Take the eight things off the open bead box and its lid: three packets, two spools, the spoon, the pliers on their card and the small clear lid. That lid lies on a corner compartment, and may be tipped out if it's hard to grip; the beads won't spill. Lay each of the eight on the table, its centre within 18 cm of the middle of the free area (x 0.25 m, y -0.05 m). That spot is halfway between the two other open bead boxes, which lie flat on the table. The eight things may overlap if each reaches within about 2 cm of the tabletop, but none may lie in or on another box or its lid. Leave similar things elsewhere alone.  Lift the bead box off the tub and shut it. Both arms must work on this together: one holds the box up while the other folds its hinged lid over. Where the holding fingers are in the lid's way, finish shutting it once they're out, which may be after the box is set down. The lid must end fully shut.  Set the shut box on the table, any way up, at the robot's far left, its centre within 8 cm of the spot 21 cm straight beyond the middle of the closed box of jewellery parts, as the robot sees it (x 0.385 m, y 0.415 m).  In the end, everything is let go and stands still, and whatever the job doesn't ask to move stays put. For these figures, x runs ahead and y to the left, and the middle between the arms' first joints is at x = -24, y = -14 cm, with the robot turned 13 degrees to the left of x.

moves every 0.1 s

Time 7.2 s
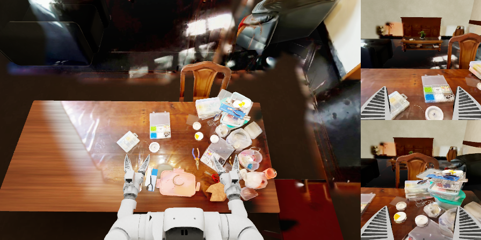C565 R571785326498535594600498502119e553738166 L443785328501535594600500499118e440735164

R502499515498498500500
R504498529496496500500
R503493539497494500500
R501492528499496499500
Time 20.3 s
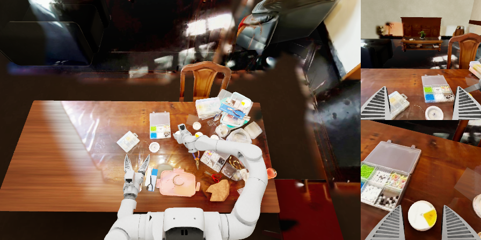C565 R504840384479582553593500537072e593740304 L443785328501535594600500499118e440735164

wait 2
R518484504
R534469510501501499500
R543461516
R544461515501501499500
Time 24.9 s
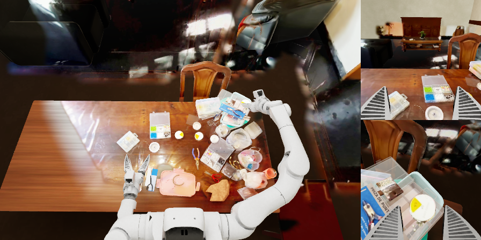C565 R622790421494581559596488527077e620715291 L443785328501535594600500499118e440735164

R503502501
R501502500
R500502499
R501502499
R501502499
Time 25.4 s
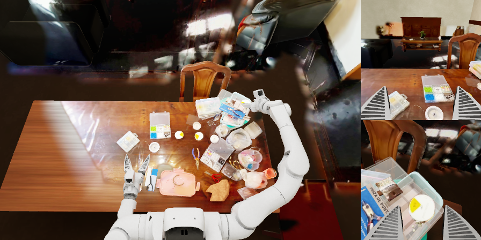C565 R622791421494581559595488527077e620716292 L443785328501535594600500499118e440735164

hold
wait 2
R500508505500501499500
R499515510499501498500
R498520511
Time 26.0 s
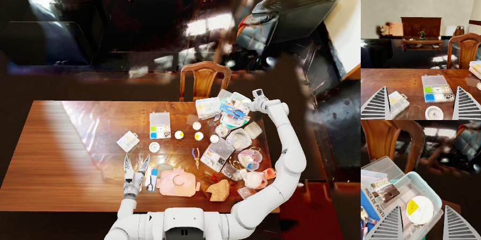C565 R623793424496581559596486526077e618717294 L443785328501535594600500499118e440735164

R497521510499501499500
R497519506
R498516503
R499513501
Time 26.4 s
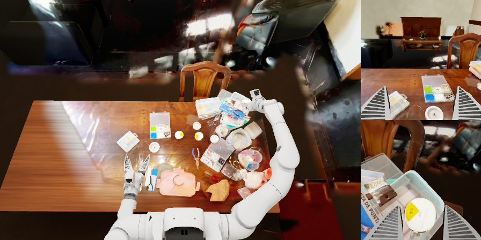C565 R623799426497581559596485525077e614719297 L443785328501535594600500499118e440735164

R498512500
R498510499
R499509499
R500507499
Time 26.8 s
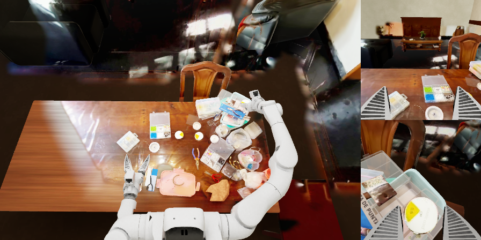C565 R622801427497581558596485525077e614720298 L443785328501535594600500499118e440735164

R499506499
R499504499499500500494
R499503499499500500494
R500503498499500500488
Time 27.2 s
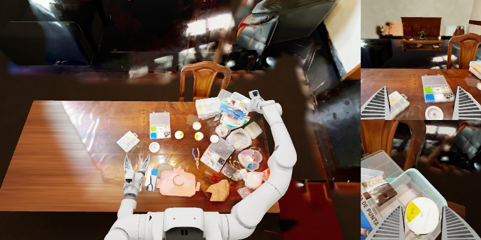C565 R622802427497581558596485526069e613721298 L443785328501535594600500499118e440735164

R500502498500500500488
R501502498500500500488
R500502499500500500488
R500502499500500500494
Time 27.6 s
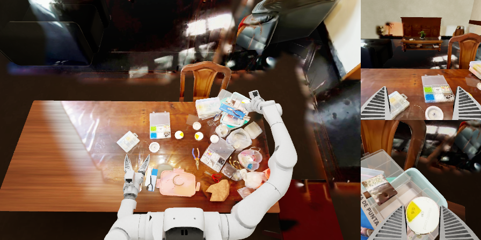C565 R622802427497581558595485526062e613720298 L443785328501535594600500499118e440735164

R500502499499500500494
R498487498499500500494
R497473496500500500504
R488461491
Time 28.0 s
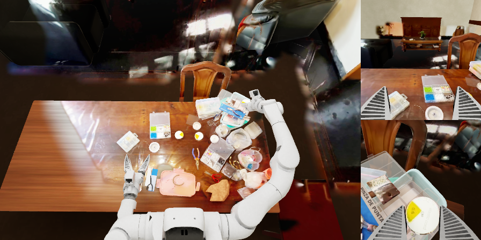C565 R621797425497582557595485526062e615718297 L443785328501535594600500499118e440735164

R479456486
R486471491e508494493
R497488498e501501499
R501504497
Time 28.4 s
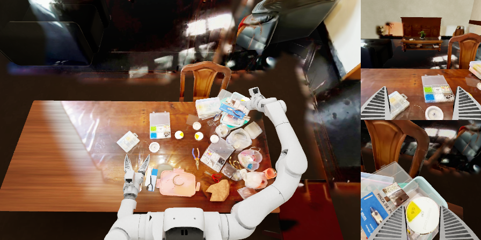C565 R616788422497581558596485526062e618715294 L443785328501535594600500499118e440735164

R500502499
hold
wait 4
R486502494500499500500
R472504488500497501500
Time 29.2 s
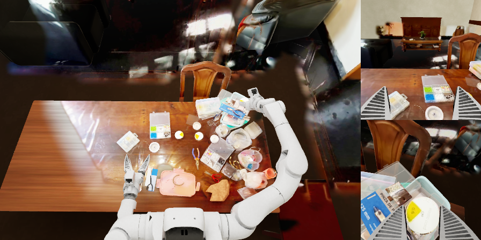C565 R613788421496581558595486527062e619716293 L443785328501535594600500499118e440735164

R466507484499496501500
R482505490
R480504490500498501500
R473504487500497501500
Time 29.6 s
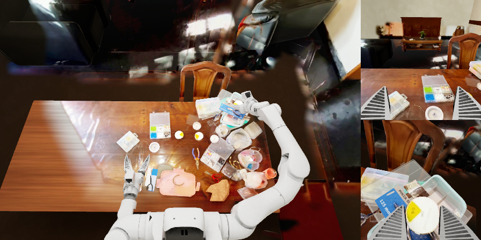C565 R602790416493581558594487531062e621717290 L443785328501535594600500499118e440735164

R467506485500496501500
R480504491
R480504491500498501500
R472503489501497502500
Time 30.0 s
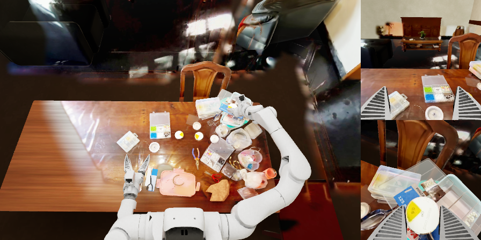C565 R594792412490582557593488534062e622718288 L443785328501535594600500499118e440735164

R465504486501496502500
R480503491e500509497
R480503491500498501500e499509498
R474513483498497500500
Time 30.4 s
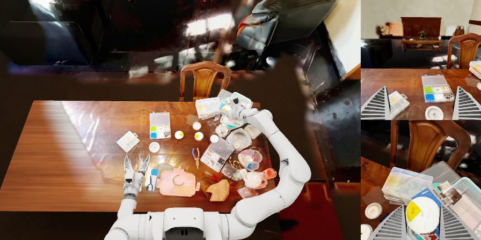C565 R582793407486581557592489538062e623721287 L443785328501535594600500499118e440735164

R465510482499496501500
R479503491
R479503492500497501500
R472503489500497501500
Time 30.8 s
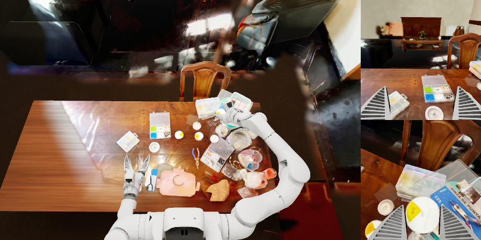C565 R572795402483581556590490542062e623722286 L443785328501535594600500499118e440735164

R464504485500496502500
R477502491
R478504492501498501500e498509499
R471506489501497501500e497512500
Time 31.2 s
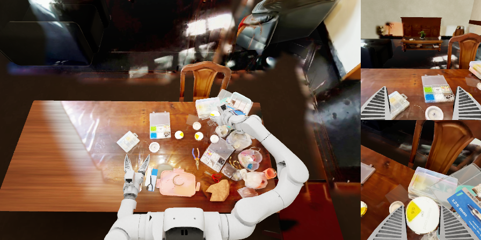C565 R562796399479580556589491546062e622724286 L443785328501535594600500499118e440735164

R464514482499496502500
R477509489499497501500
R478508491500497501500
R472511488500497501500
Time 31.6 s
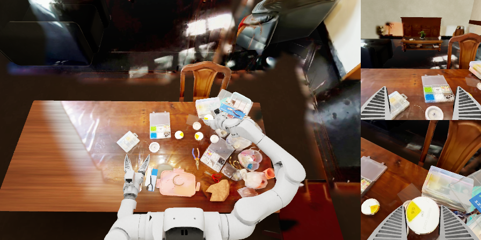C565 R552799394476580555587492549062e621727287 L443785328501535594600500499118e440735164

R467515485500496502500
R478511489
R481513490500498501500
R475517489500497501500
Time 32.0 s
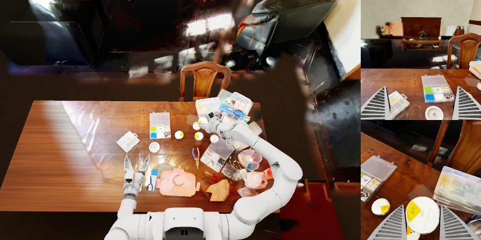C565 R542804390472579554585494553062e620730287 L443785328501535594600500499118e440735164

R468521485500496501500
R480513490
R480514490499498501500
R476518489500497501500
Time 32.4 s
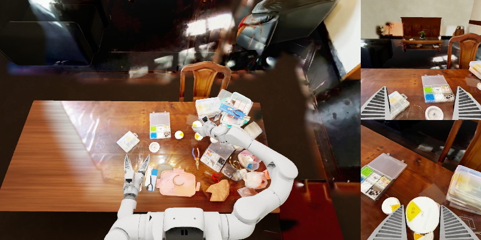C565 R533810386469579553583495556062e617734288 L443785328501535594600500499118e440735164

R471522486500496501500e490520500
R481514489e492515500
R480516487499497501500
R475518488500497501500
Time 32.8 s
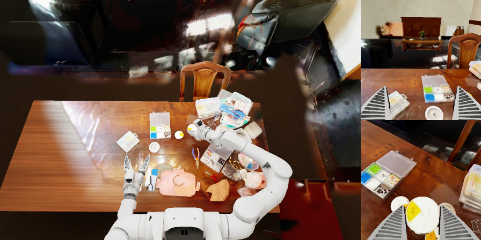C565 R524816383466578552580495560062e614740288 L443785328501535594600500499118e440735164

R469521485499496502500
R480514490
R481513490500498501500
R475518488500497501500
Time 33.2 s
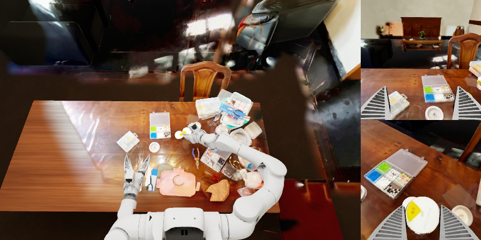C565 R515822379463578550578497563062e611744289 L443785328501535594600500499118e440735164

R470522484499496501500
R481513491
R480513490500498501500e490514498
R475518489500497501500e487517497
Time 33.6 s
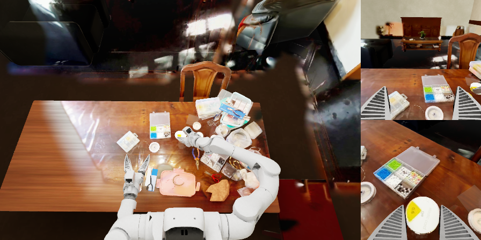C565 R506828375460578549575497566062e607749289 L443785328501535594600500499118e440735164

R470522484499496502500
R481513490
R480514489500498501500
R475518488500497501500
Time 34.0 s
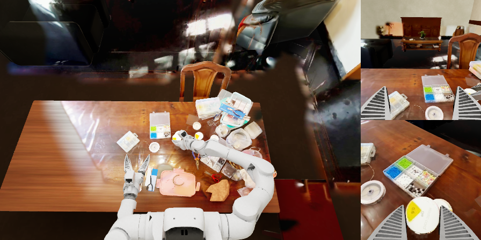C565 R498834371457577547572498569062e602753289 L443785328501535594600500499118e440735164

R470522484499496501500
R481513490
R482516491500498501500
R480524491500498501500
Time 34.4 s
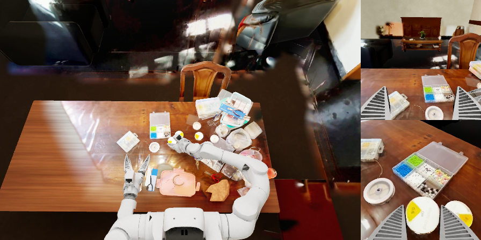C565 R490841368455577546570499572062e597757289 L443785328501535594600500499118e440735164

R478528487499497501500
R487521492e489513493
R495515496e494510493
R499511496
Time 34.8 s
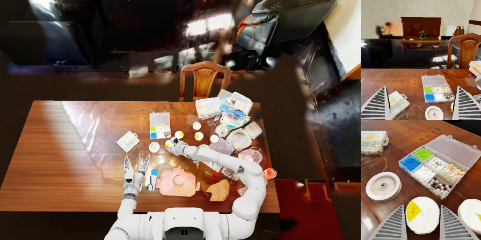C565 R485848366453576544568499573062e593762287 L443785328501535594600500499118e440735164

R499508497
R499504499500500501514
R499503498500500501512
R500496498500500500508
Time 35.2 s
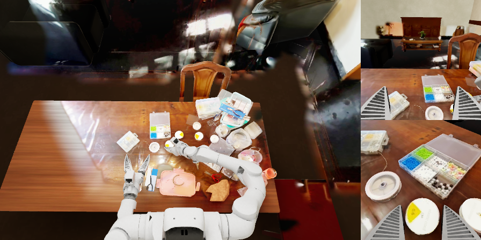C565 R485849366453576544568500573072e593762286 L443785328501535594600500499118e440735164

R500491498
R500478499
R501467503
R501477503
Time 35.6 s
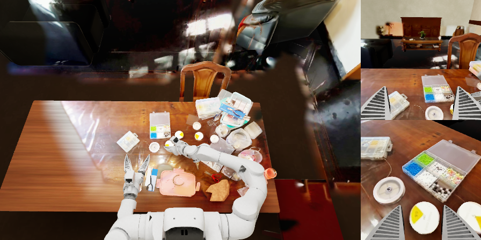C565 R485841365453576544568500573072e594760288 L443785328501535594600500499118e440735164

R501491502
R501498501
R500498501
R500498501
R500498502
hold
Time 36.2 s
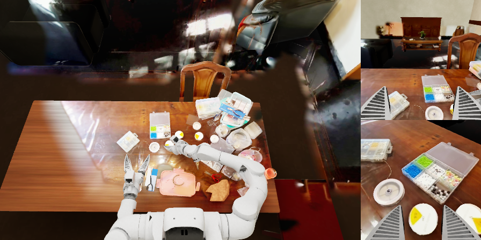C565 R485840365453576544568500573072e595759288 L443785328501535594600500499118e440735164

hold
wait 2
R515497500
R530494501499500499500
R537492503
